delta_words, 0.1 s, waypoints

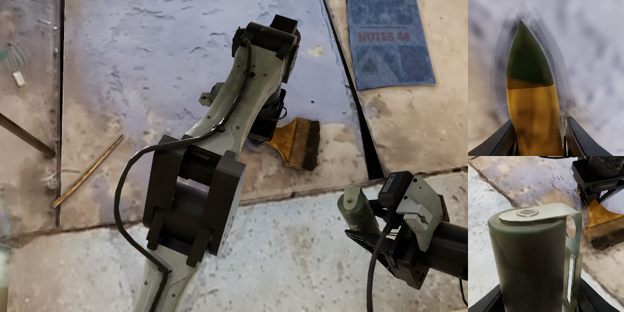R 174 527 135, -68 58 44, 55 1 84, 44. L 47 687 351, 1 100 -2, 33 2 94, 33. Camera 707, 0 92 40, 100 0 0

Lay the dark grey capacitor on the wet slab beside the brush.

R right 1 tipaway 0 close 44 L left 1 down 1 cw 1 close 33
